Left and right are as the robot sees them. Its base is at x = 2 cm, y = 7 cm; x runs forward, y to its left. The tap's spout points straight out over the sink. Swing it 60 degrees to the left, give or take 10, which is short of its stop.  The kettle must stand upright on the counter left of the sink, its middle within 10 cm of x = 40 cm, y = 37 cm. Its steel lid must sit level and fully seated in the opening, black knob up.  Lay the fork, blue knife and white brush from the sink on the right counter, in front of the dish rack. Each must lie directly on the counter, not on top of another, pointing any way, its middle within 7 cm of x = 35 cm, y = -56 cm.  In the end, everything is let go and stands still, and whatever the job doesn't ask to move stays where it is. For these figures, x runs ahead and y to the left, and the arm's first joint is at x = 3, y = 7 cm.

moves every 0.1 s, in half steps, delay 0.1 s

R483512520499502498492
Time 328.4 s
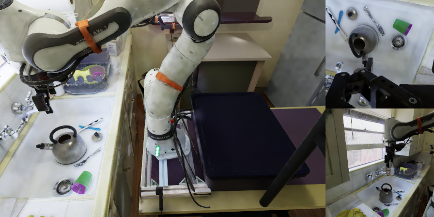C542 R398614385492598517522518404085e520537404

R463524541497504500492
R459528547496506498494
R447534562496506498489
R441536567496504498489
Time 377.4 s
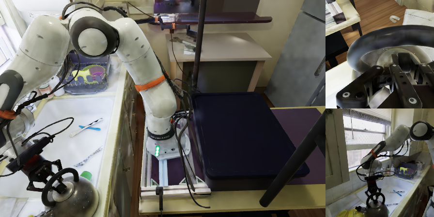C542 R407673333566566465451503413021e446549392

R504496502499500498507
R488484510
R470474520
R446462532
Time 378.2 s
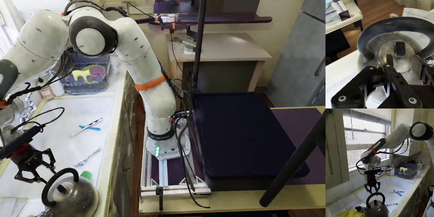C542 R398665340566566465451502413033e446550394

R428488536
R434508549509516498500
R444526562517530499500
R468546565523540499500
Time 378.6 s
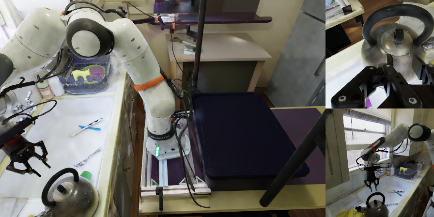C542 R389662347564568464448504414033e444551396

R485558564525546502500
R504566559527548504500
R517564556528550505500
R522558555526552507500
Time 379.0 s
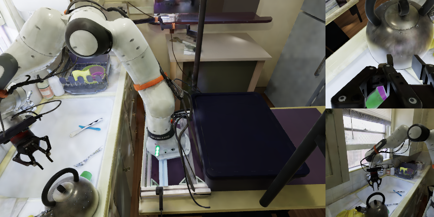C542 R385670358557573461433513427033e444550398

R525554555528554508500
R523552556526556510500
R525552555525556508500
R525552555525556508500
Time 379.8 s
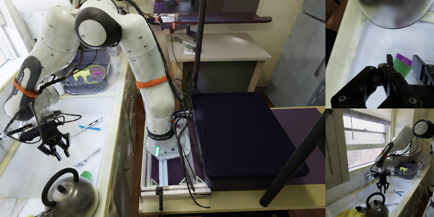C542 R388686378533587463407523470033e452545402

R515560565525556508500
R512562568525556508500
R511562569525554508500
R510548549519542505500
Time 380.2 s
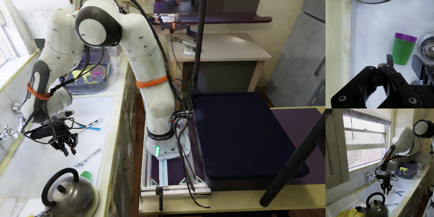C542 R389695389521592468402521496033e452544402

R506552552519540505500
R502560556521542506500
R501556548518536506500
R502564556518538503500
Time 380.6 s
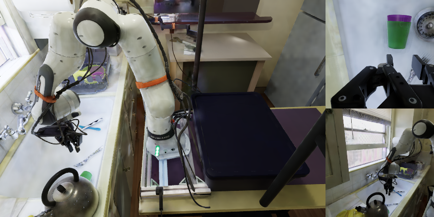C542 R389701397514596474403518515033e451545403

R500568562519540505500
R497564559518538503500
R500568565519538505500
R498570569521540503500
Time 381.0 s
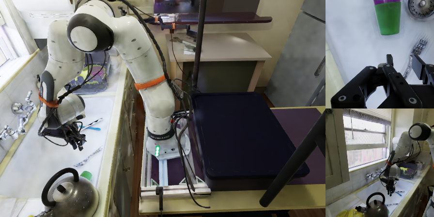C542 R388708406508598481406514532033e446549402

R497566565519536505500
R496570568519538505500
R491574570519538505500
R491572567519536505500
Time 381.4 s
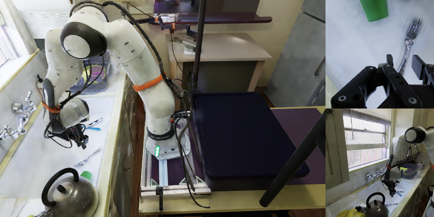C542 R388716415504599489412509547033e440553402

R491580562517532504500
R494584552514528504500
R495582541511524504500
R496576529510520502500
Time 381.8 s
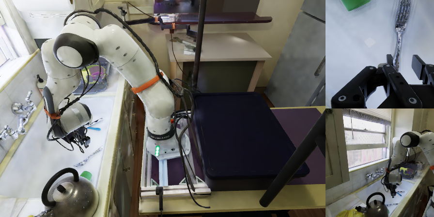C542 R387724423501600496419503558033e433560401

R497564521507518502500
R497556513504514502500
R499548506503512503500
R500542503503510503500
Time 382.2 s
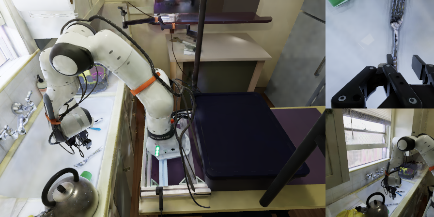C542 R386732426501600499421501562033e427567402

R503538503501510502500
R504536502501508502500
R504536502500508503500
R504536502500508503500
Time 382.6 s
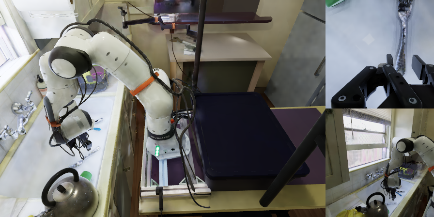C542 R386735427501600499422501563033e425570403

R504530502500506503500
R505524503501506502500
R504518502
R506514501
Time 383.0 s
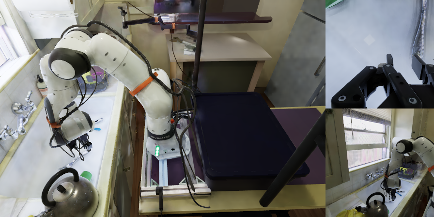C542 R385738427501600499423501564033e424572405

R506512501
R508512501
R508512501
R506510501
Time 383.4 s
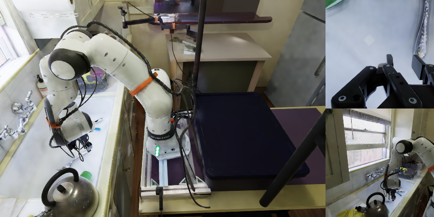C542 R386738427501600500424501565033e424573404

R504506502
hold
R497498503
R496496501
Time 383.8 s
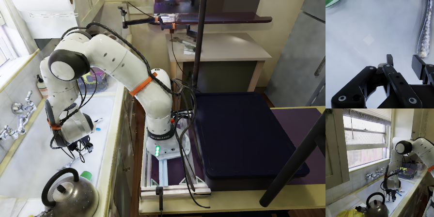C542 R387740427501600500424500565033e423574405

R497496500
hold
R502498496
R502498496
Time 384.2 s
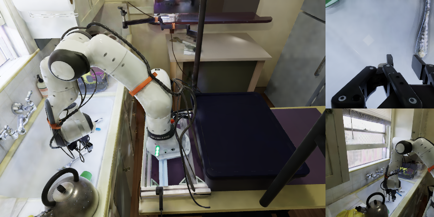C542 R386740427500600500424500565033e423574405

R503498497
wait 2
R478504492
R454508486500498500500
R432516478
R421522477
R418530479503498497500
R416534484
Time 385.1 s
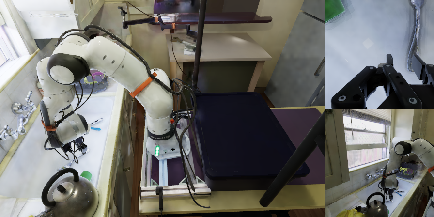C542 R377740423498600498423500564033e422576401

R426544489
R435550494
R457544502
R475548508503500495500
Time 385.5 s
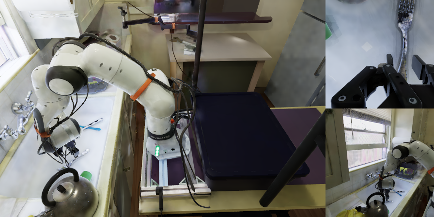C542 R366743419498600498422499563033e420582396

R489550512
R495542512
R496540511
R496536511
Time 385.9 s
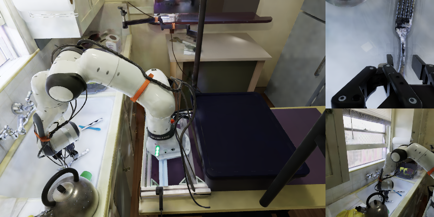C542 R365749419499600499422500562033e417587395

R495534509
R496532508
R495526507
R497526505
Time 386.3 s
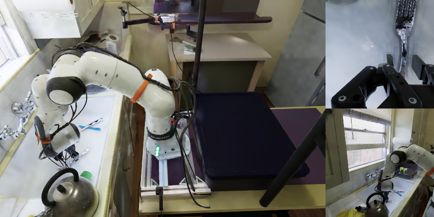C542 R365752420499600499422500562033e416590396

R495528504
R495526504
R495522504
R495516504
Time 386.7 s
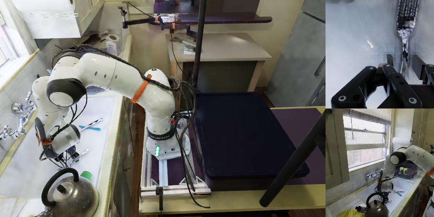C542 R365754420500600499422500562033e416592396

R495514504
R497512503
R497510503
R500508503
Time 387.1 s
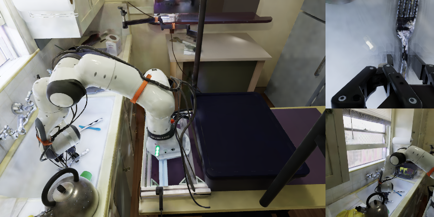C542 R364755420500600499422500562033e415593396

R498504501500502500468
R500500500500502500468
R500498500500500500471
R500496500500500500480
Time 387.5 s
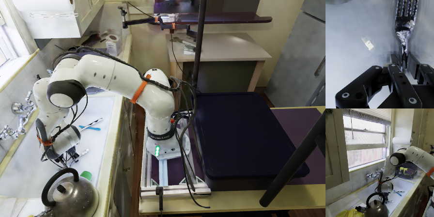C542 R364756420500600499423501563016e415594397

R500498500500500500489
R503498500500500500492
R502498499500500500492
R503498500500500500492
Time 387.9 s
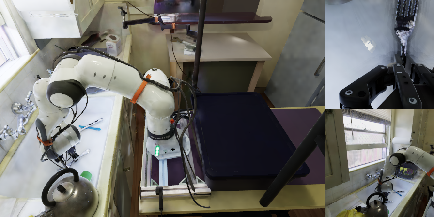C542 R364756420500600499423500563008e415594397

R503466500
R503436500
R508402509500498500492
R519372520
R540360539500494497492
R562356556499490496492
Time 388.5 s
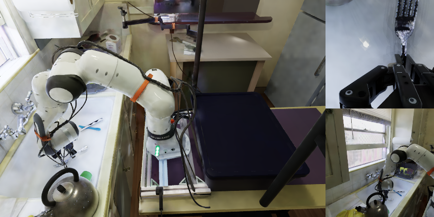C542 R362747423498600500422498563008e418587397

R581364573498484494492
R593372584496480495492
R590394581495476494492
R585410575493474495492
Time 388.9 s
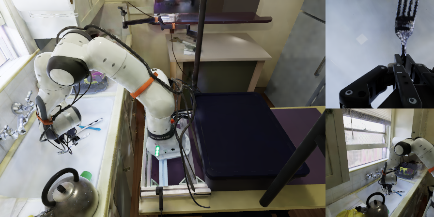C542 R368730435498600502419497559008e424572401

R579424567493472495492
R560444541493478498492
R557452541493476498492
R558456545493472498492
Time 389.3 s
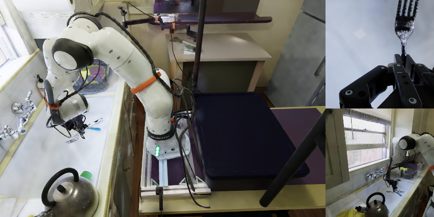C542 R377722447499600501414499550008e430563408

R562456556495468497492
R551462543496474498492
R552458548494474499492
R555458551494470499492
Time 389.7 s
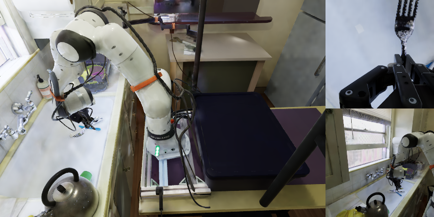C542 R383718455500600501408499540008e434560414

R560456560494466499492
R550462544493474498492
R552460548493474498492
R552458550494470499492
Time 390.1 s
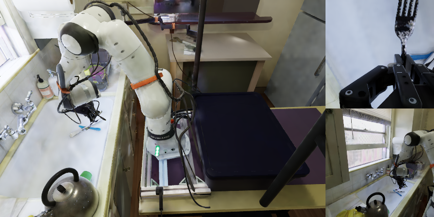C542 R389714465500600500404500528008e438557419

R558456558494466499492
R549462543494474499492
R551462546494472499492
R552460548494470499492
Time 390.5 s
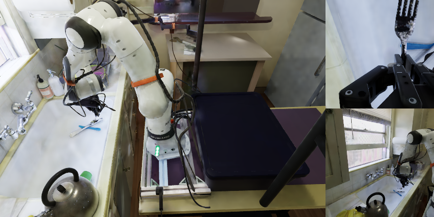C542 R395711474500600500401500516008e442554424

R557460557494466499492
R549464543494474499492
R547464547494474499492
R545464551494472499492
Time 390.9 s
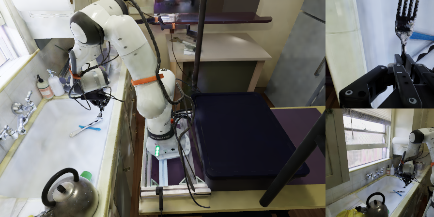C542 R402707484500600499400501504008e446552428

R548462561494468499492
R538468549494476499492
R533468558494476499492
R529470564494476499492
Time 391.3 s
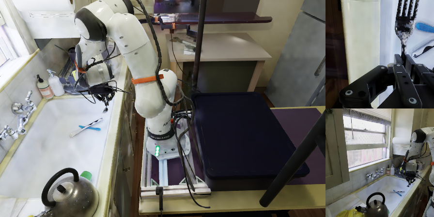C542 R408704492501600499400501493008e449551431

R528470575494474499492
R523474559496480501492
R521478566496480501492
R520482572494480499492
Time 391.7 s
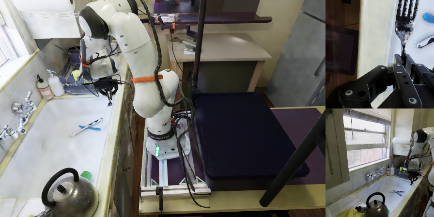C542 R412701503501600498401500484008e452551435

R519484583496478498492
R515490568496482498492
R512496574496484498492
R508500579496484498492
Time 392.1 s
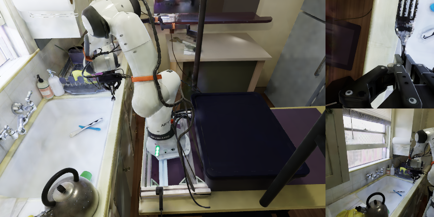C542 R415698513500600497403500477008e453552439

R507498590496484498492
R503500573496488498492
R503500576496488498492
R501502580496486498492
